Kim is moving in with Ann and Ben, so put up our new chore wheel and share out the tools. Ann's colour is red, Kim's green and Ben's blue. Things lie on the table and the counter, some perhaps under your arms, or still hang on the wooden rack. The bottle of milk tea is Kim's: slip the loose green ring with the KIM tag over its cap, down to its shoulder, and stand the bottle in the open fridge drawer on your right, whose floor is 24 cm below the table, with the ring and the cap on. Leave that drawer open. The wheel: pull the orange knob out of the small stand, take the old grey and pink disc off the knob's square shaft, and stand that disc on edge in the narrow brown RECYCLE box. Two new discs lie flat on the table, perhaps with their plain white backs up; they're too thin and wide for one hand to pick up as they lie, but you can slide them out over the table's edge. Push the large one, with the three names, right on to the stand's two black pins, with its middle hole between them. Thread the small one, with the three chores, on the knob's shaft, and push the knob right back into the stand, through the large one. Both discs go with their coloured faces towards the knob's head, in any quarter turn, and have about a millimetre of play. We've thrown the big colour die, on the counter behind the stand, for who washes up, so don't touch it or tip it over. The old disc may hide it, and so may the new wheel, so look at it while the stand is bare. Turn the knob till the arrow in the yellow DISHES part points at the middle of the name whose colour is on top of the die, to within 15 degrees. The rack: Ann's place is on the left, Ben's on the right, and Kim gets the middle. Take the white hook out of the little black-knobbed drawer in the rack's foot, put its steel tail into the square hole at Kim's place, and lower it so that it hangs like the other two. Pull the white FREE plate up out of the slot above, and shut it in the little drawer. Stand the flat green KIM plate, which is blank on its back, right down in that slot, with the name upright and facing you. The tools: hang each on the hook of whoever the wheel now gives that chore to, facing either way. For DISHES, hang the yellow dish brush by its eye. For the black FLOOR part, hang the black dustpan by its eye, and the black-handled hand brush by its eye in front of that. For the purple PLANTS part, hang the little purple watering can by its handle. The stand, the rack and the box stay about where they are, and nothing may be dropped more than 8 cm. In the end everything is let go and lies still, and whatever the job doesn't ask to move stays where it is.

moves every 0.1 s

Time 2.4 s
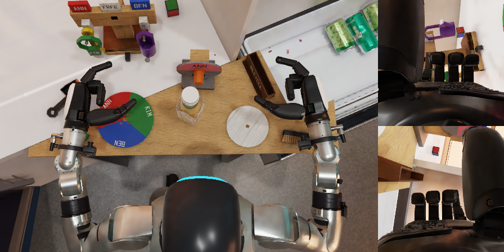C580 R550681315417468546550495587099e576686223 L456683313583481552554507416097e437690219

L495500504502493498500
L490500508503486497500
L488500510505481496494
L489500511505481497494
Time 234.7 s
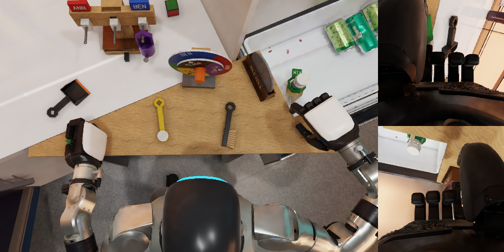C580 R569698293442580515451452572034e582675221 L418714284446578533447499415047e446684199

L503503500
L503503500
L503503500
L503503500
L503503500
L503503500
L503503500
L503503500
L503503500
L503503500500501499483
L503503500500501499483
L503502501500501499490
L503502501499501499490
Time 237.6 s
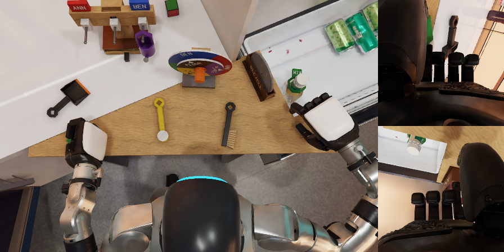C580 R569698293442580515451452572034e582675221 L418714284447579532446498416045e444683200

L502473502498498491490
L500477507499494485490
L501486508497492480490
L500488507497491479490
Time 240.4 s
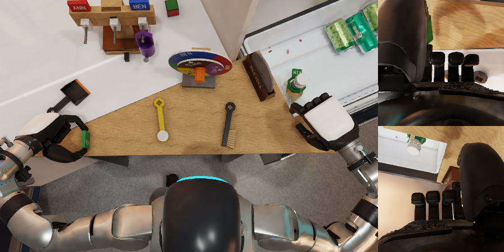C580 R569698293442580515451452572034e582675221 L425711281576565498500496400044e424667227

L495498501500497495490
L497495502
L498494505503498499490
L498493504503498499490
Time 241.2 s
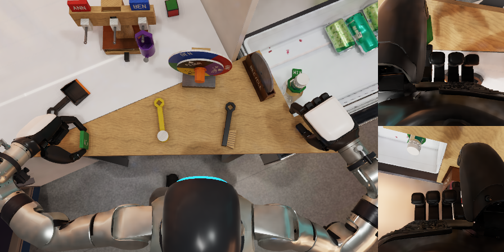C580 R569698293442580515451452572034e582675221 L424710281578563500502497400044e424669228

L500497502
L500498502
hold
hold
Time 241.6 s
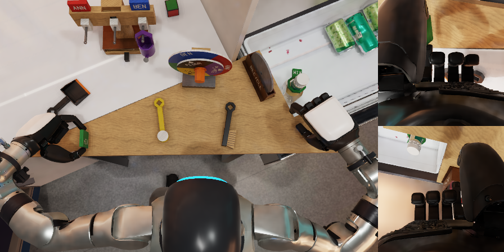C580 R569698293442580515451452572034e582675221 L424710282578563500502498400044e424668229

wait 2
L500504501
L500507502499499500490
L500510501499498500490
L500512497
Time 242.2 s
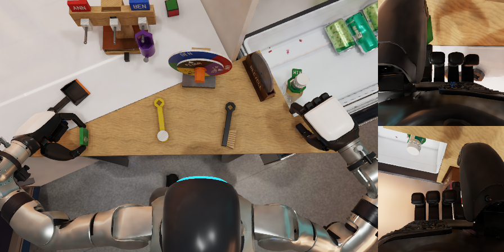C580 R569698293442580515451452572034e582675221 L424710283577563502504499400044e425669229

L501512497
L501512497
L501513497
L501510497
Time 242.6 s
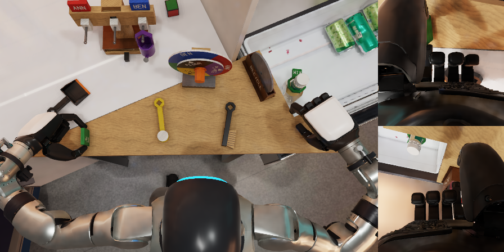C580 R569698293442580515451452572034e582675221 L424713283578563503504499400044e425670229

L501507496
L501505497
L501505497
L501505497
L501505497
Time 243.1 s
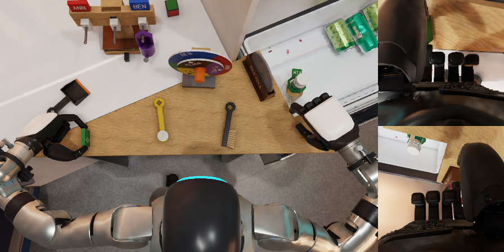C580 R569698293442580515451452572034e582675221 L424714283578563502504498400044e425671229

L501504497
L501502498
hold
hold
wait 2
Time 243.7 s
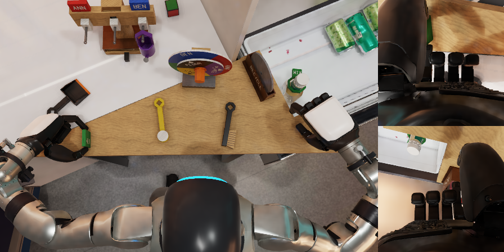C580 R569698293442580515451452572034e582675221 L425714283578563501504498400044e425671229

L500500500500500500529
L500500500500500500529
L499500500500500500517
L500500500500500500506
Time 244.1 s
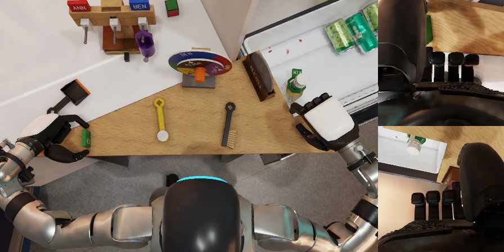C580 R569698293442580515451452572034e582675221 L425714283578563502504498400060e425671229

hold
hold
hold
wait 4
L500499500501495500500
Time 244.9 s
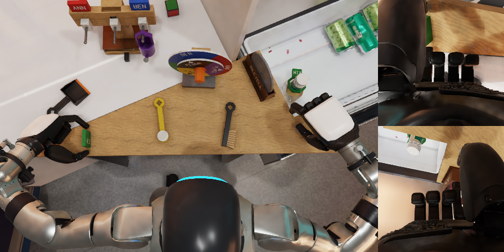C580 R569698293442580515451452572034e582675221 L425715282578563502505497400060e425670228

L500499500502491499500
L501497501503489499500
L501494506504488499500
L500494505504487499505
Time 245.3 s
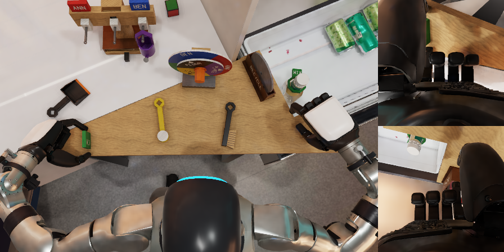C580 R569698293442580515451452572034e582675221 L425715281577562512518497402060e426667220

L500494505505486499505
L499494504505486499506
L499495503504486500506
L499495502503487500507
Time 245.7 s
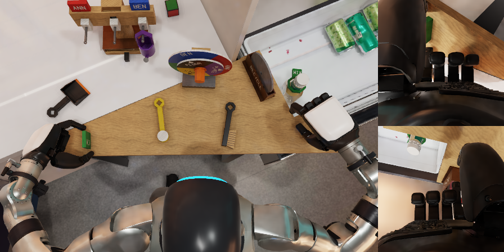C580 R569698293442580515451452572034e582675221 L425715281575561527534500406063e428664212

L499496502503487500506
L499495501503486500505
L499496500503484501505
L499496499503483501505
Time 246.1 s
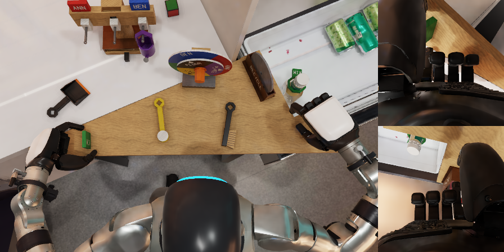C580 R569698293442580515451452572034e582675221 L426714281570559541550502413065e431662205

L499495500504483501500
L499496500504483501500
L499497499504483502500
L499497498504481502500
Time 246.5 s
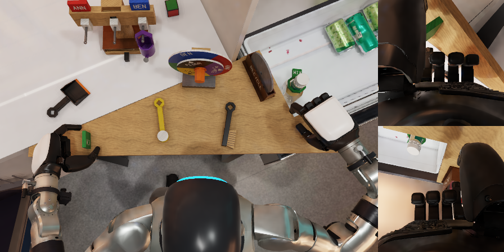C580 R569698293442580515451452572034e582675221 L427713282559556558567507426065e436661199

L499497497505480502500
L500499496506480502500
L501501495507481501500
L500503494507481501500
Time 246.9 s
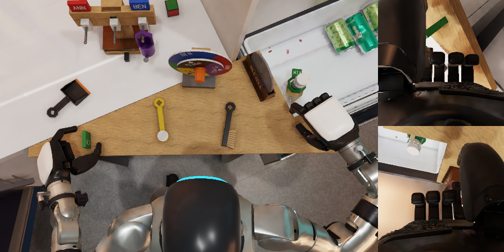C580 R569698293442580515451452572034e582675221 L427711282542549576583513446065e441663194

L500503495508482502500
L501504494508482502500
L502504494508483502500
L502505493509483501493
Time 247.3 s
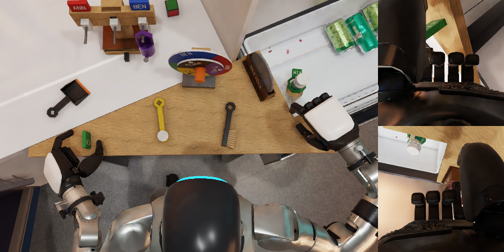C580 R569698293442580515451452572034e582675221 L426712282523539589593518468065e448670191

L503504493509484501493
L503504492509483501491
L505502493509484501493
L506501492509483500492e520518500
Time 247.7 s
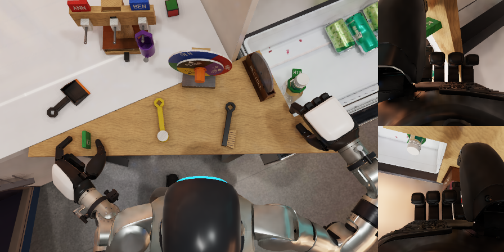C580 R569698293442580515451452572034e582675221 L425713280502528596598520492059e455678190

L507500492508483500495e520517501
L507500491508483499492
L507499491507484499494
L508498494505490500500
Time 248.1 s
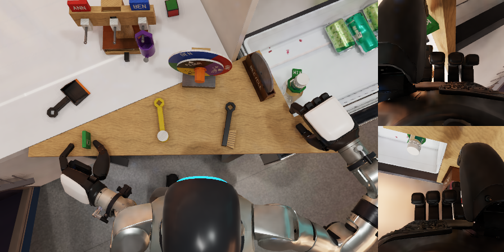C580 R569698293442580515451452572035e582675221 L426713278482519597597517515049e462684192

L508497494504490500494
L508496493504488500493
L508496494504489500500
L508496497502495501500
